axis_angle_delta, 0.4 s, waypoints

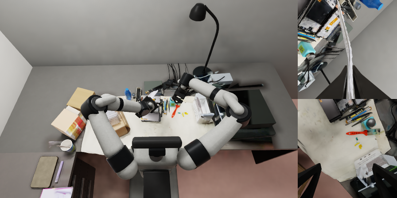R 384 -168 320, 6 8 -99, 85 -53 1, 89. L 399 28 267, 79 3 -62, 43 70 58, 10. Camera -182 25 1226, 52 0 -85, -2 -100 -1

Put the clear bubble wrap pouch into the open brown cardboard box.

right position: 0.0 -0.4 0.1; rotation: -0.67 0.69 -0.28 0.3; gripper: 9.0
left position: -2.8 6.6 3.5; rotation: -0.87 0.49 0.06 14.7; gripper: 0.0
